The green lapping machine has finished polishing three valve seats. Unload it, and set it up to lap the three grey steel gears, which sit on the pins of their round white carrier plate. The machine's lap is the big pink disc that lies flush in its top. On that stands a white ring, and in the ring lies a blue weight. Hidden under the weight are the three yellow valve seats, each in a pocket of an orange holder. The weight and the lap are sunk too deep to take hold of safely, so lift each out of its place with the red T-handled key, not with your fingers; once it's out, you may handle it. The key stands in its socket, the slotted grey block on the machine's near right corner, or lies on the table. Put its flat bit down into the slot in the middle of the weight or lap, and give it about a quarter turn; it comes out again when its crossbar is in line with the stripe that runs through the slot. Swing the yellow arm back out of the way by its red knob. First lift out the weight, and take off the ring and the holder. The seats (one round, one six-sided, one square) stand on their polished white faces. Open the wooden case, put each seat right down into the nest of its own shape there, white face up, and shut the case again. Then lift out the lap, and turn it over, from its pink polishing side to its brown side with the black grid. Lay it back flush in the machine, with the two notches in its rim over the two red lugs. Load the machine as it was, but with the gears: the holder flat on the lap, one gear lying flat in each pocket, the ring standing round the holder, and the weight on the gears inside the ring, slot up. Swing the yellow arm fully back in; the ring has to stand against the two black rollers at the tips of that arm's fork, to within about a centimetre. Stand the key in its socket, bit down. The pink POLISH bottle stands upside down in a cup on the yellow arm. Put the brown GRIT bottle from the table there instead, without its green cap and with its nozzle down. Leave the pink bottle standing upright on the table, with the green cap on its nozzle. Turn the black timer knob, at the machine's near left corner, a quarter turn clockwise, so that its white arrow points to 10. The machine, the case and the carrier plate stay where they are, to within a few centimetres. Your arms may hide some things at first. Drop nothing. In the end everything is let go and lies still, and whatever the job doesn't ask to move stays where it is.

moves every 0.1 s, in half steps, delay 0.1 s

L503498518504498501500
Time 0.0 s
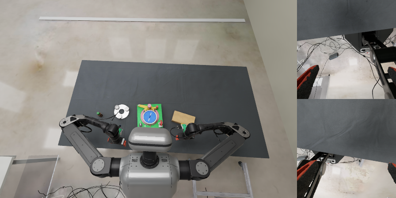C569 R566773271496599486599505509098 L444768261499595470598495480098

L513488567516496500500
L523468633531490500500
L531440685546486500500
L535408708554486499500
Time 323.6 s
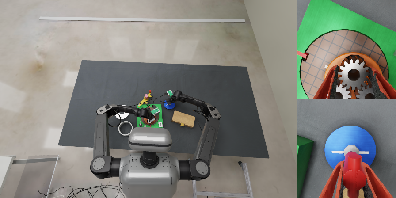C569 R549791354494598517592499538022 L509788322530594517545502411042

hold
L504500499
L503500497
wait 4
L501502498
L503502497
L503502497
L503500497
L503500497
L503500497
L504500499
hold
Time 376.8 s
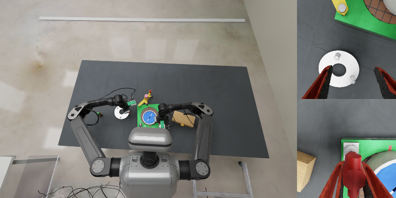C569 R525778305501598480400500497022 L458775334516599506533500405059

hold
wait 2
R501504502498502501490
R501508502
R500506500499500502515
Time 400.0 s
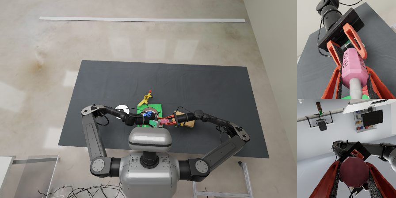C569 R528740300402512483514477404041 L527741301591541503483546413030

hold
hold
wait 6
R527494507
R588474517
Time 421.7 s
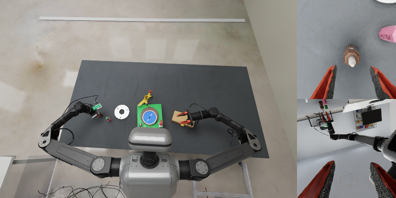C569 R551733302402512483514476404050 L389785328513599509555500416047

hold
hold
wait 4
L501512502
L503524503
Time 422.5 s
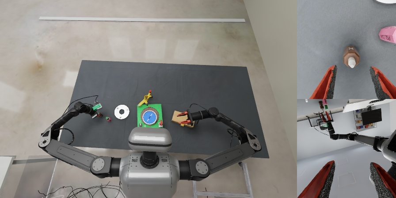C569 R551733302402512483514476404050 L389786328514599509556500417047

L505526503
L507526504
L507528504
L507526502500500500500
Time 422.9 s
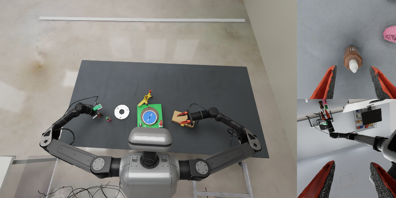C569 R551733302402512483514476404050 L389791328514599509556500417047

L507526502
L507528504
L507532502
L507528502
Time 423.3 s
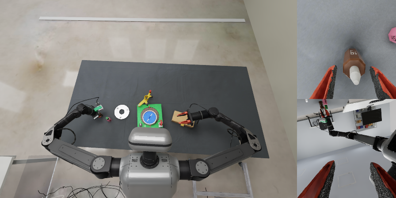C569 R551733302402512483514476404050 L389796328514599509557500418047

L507518502
L507512502
L505506503500502500492
L505504503500502500492
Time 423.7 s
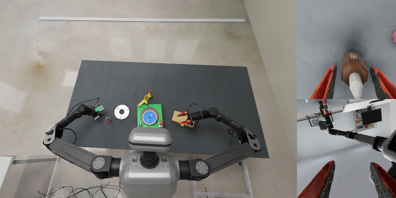C569 R551733302402512483514476404050 L389799327514599509557500418044

L505500505500502500484
L507500504500504500484
L507500502500504500484
L507500502500502500484
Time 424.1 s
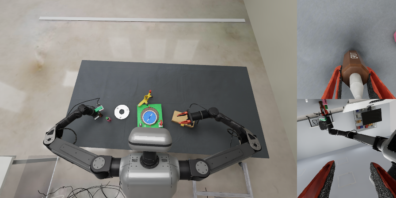C569 R551733302402512483514476404050 L389799328514599509557500418030

L507500502502502499492
L507500502502502499492
L502490501500500500492
L502480499
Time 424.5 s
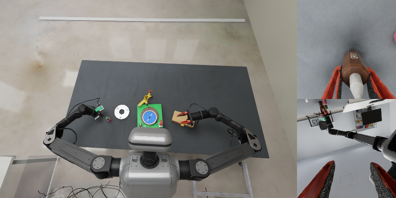C569 R551733302402512483514476404050 L389799328514599509556500417030

L499472498
L498466499
L495464497
L491464496
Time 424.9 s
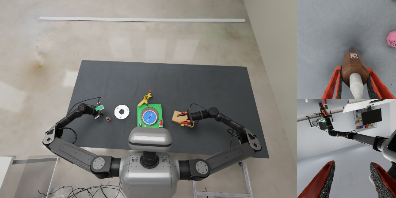C569 R551733302402512483514476404050 L391794328514599509555500417030

L491464498
L491466498
L493474496
L493486496
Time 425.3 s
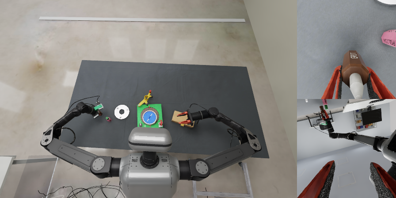C569 R551733302402512483514476404050 L391789328514599510555500417030

L493494496
L493496496
L493496496
L493496496
L495498497
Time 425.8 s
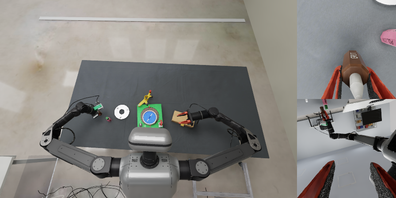C569 R551733302402512483514476404050 L391788328514599509556500417030

hold
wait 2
L573492531514534498490
L717466577545598496490
L697470567538584494490
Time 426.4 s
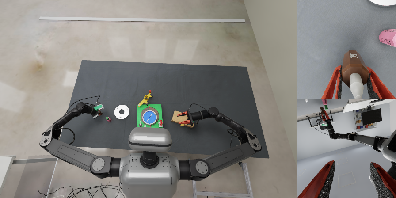C569 R551733302402512483514476404050 L397787331514598514542507410030

L697466543531572491490
L586484518518536499490
L548492507508516498490
L514498504
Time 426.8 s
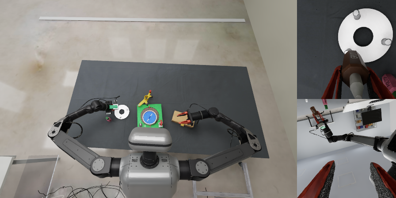C569 R551733302402512483514476404050 L427782339526594523504523403030

L505500505
L504500505
L503500503
hold
L526500505506512498490
L597496512522542496490
L699486507540578489490
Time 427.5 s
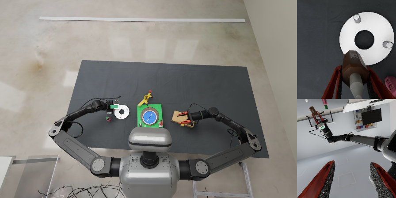C569 R551733302402512483514476404050 L429781340527593526498527404030

L798466475557612480490
L716476464535576484490
L737456427542584478490
L773420384567606467490
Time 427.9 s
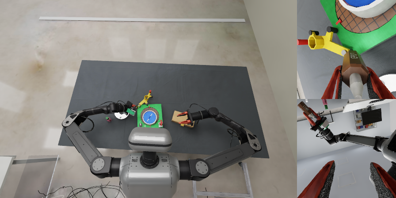C569 R551733302402512483514476404050 L472775338552580530452557433030

L723432390543582469490
L706418351542578463490
L680396335557582457490
L641416357536562465490
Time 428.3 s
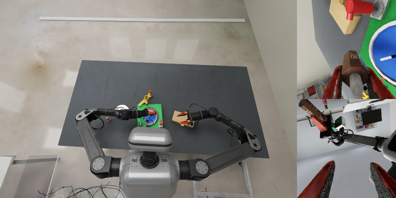C569 R551733302402512483514476404050 L519756313585551514449586504030

L599430373525548470490
L558448417523532477490
L540464435510522485490
L515490473503508495490
